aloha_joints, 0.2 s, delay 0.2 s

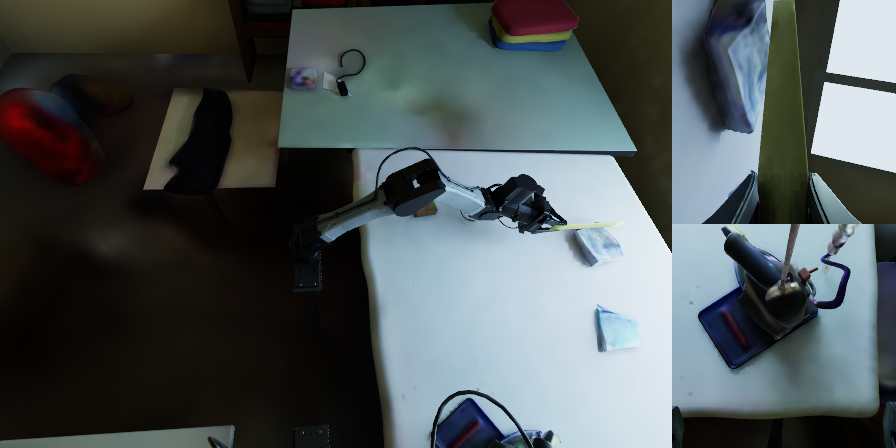R joints -12 77 99 -84 -7 -11, 274 -306 319, 49 2 -87, 2 -100 -1, 98. L joints 6 149 112 22 21 -90, 703 280 98, 93 -27 -25, 26 4 96, 25. Camera 55 -208 967, 3 52 -85, 100 -6 0
[0.099, 2.604, 1.959, 0.380, 0.372, -1.579, 0.25, -0.205, 1.336, 1.728, -1.470, -0.119, -0.193, 1.00]

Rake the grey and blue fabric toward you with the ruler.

[0.104, 2.699, 2.240, 0.241, 0.394, -1.590, 0.00, -0.205, 1.336, 1.728, -1.470, -0.119, -0.193, 1.00]
